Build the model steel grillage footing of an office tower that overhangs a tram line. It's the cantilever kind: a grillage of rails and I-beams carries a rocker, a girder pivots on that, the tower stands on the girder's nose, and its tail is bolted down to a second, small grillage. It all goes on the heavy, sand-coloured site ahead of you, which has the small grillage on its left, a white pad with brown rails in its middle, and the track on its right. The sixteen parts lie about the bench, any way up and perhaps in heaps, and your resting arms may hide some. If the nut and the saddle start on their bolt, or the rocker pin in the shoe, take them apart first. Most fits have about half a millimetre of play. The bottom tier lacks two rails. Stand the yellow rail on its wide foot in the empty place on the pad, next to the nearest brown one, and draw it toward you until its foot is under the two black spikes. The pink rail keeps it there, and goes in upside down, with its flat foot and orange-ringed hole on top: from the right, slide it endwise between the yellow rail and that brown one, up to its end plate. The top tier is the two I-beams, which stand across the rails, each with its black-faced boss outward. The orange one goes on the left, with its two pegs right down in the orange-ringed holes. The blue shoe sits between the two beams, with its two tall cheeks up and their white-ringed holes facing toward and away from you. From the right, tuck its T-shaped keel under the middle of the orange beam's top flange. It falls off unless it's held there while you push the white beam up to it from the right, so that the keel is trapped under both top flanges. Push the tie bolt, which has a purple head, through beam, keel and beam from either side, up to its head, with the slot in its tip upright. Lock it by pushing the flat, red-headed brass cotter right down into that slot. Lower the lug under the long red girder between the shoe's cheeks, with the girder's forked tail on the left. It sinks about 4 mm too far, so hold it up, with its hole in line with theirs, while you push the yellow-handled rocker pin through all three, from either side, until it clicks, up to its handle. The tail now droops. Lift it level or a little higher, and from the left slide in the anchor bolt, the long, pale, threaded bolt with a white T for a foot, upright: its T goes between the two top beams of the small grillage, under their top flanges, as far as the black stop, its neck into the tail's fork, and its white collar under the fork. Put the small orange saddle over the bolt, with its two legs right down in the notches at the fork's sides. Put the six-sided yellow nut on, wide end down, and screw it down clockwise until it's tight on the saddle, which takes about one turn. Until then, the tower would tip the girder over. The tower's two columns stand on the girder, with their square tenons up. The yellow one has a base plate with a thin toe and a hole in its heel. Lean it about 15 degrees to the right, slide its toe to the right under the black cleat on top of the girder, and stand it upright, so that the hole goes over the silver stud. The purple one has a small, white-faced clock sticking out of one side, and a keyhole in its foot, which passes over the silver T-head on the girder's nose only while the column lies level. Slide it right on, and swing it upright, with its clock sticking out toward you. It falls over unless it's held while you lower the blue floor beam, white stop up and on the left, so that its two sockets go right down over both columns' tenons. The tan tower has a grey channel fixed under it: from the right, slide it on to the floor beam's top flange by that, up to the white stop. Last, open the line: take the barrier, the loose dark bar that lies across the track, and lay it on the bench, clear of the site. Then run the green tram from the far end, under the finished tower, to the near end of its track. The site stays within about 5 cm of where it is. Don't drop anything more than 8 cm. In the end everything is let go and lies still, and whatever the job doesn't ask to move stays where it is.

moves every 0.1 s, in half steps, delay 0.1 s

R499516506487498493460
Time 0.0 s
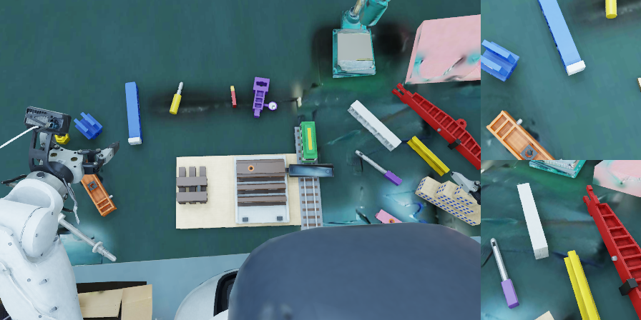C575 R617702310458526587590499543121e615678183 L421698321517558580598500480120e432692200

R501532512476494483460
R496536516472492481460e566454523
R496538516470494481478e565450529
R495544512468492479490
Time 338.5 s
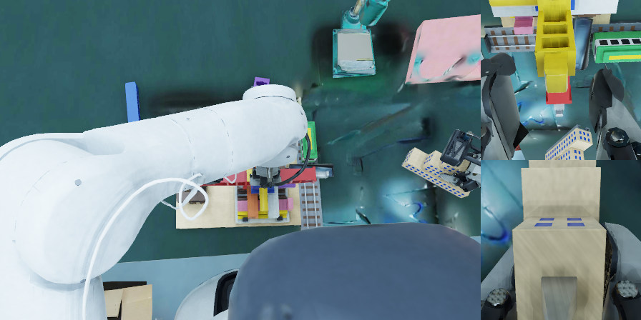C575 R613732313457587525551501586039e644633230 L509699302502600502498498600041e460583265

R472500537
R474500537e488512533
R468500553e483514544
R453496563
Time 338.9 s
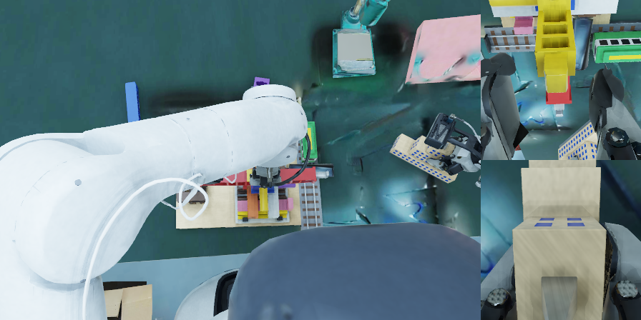C575 R607732322458587525551501586039e641634240 L509699302502600502498498600041e460583265

R472498539
R472496541
R466498555500498500490
R453496565
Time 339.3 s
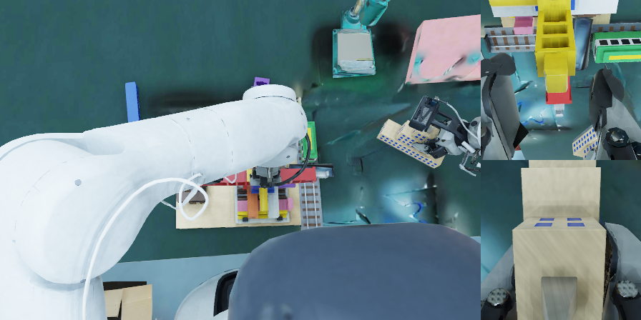C575 R601733329458587524551501586039e637635248 L509699302502600502498498600041e460583265

R472496541
R472498539
R468500551
R460496554
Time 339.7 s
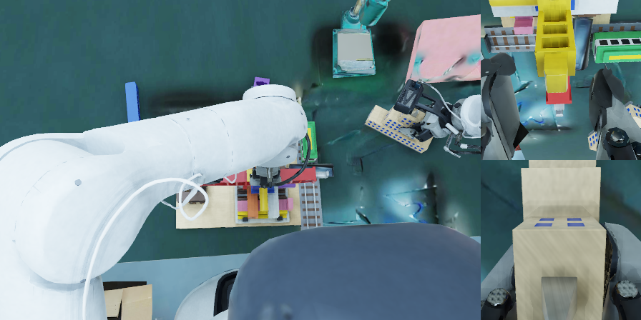C575 R593733341457587524550501586039e630637258 L509699302502600502498498600041e460583265

R470498541
R481510528
R486516521
R488518515500498500490
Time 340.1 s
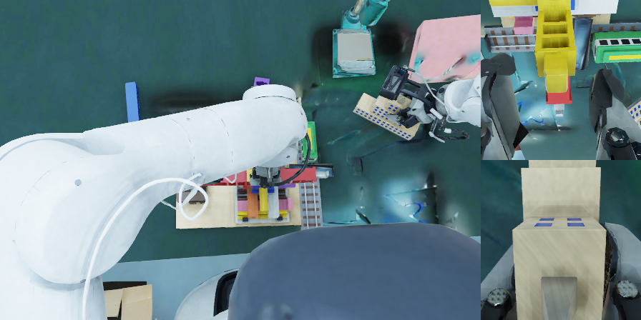C575 R589735346458587524550500587039e625639264 L509699302502600502498498600041e460583265

R491512513e485520510
R493508511e489518507
R493508511
R493508509
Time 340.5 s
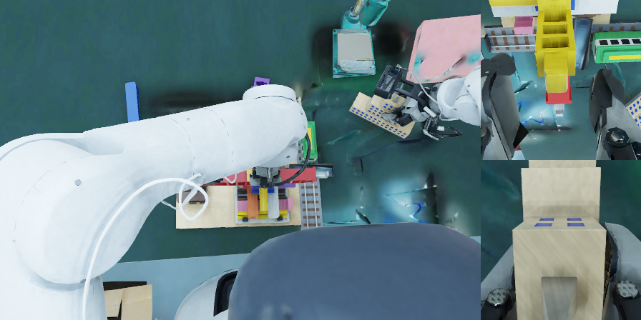C575 R587738349458588524549500587039e622642266 L509699302502600502498498600041e460583265

R493506511
R493506511
R493502507
R496498504
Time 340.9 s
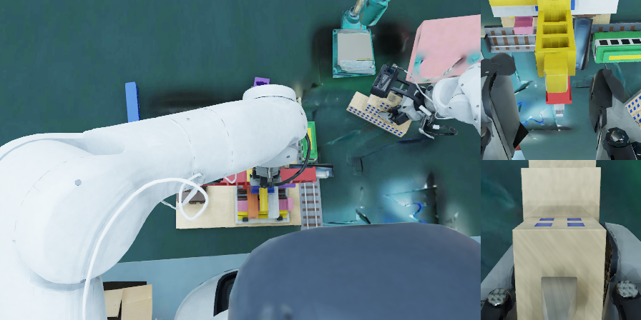C575 R586741350458588523549501587039e619644268 L509699302502600502498498600041e460583265

R500494504
R498494504
R498494504
R498494504
R498494504
R498494504
R498494504
R498496502
hold
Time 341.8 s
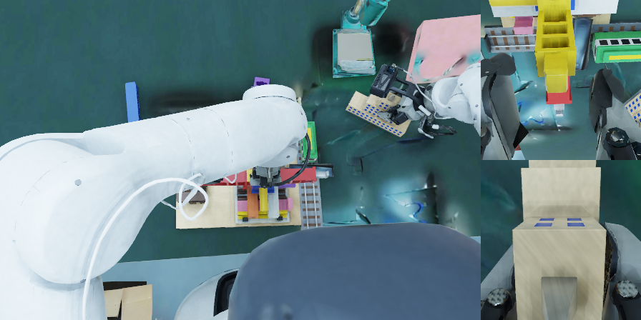C575 R586740350457587524549501587039e619644268 L509699302502600502498498600041e460583265

hold
R500504500
R500510500
R502516500
R500512500
R500510498
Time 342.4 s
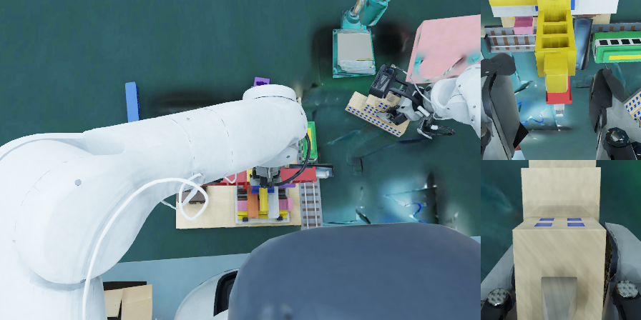C575 R586742351457587524549500587039e618645269 L509699302502600502498498600041e460583265

R500510498
R500508498
R500506498
hold
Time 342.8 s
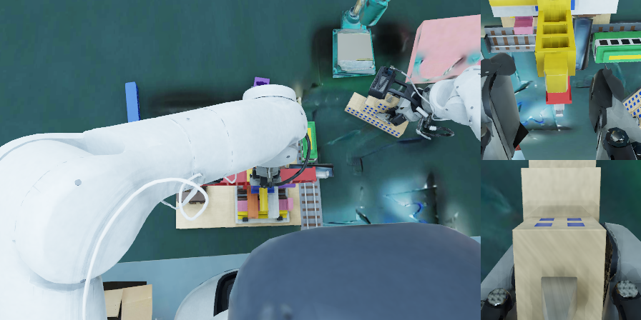C575 R586743351457587524549500587039e618645269 L509699302502600502498498600041e460583265

hold
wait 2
R500502498500500500529
R500500498500500500529
R502500498500500500524
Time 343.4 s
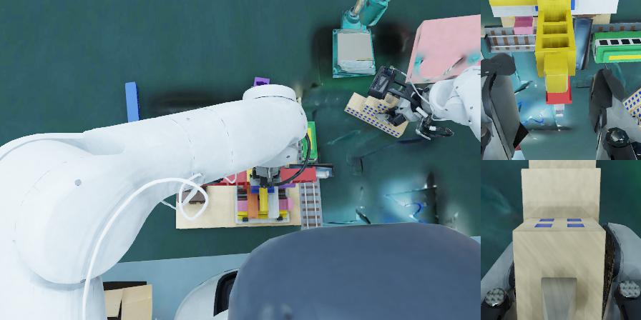C575 R586743351457587524549500587061e617646269 L509699302502600502498498600041e460583265

R502502498500500500506
hold
hold
hold
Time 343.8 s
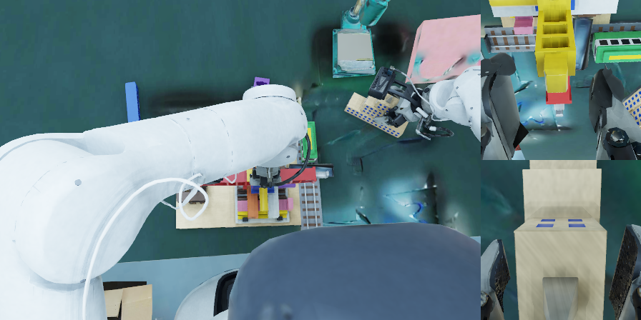C575 R586744350457587524549500587066e619645268 L509699302502600502498498600042e460583265

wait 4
R509482495
R517466492
R517436494
R509416491
R486398499
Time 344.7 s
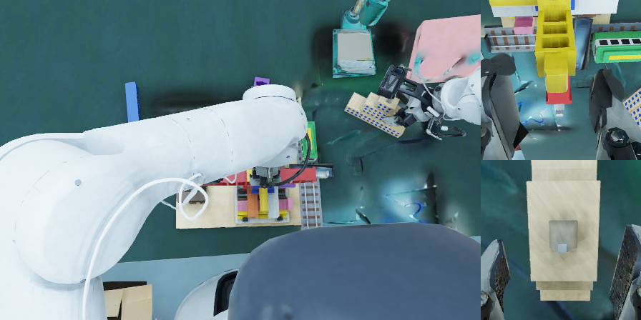C575 R590733347458588523550501587066e624640265 L509699302502600502498498600042e460583265

R463390504504502502500
R443390510504504502500
R437396509
R418412512504502502500e498488504
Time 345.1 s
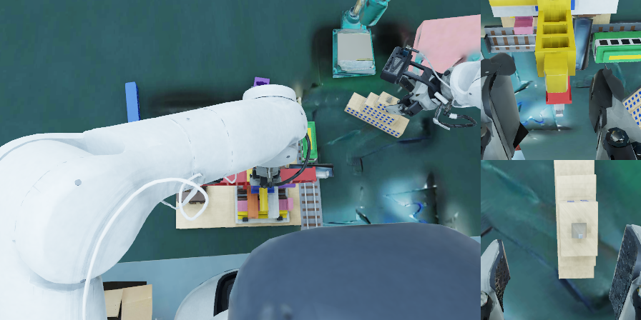C575 R581713348458588524552501585066e628632262 L509699302502600502498498600042e460583265

R408428512504504500500e489496513
R407460506502504502500
R415482507500502502500
R421492506500502502500
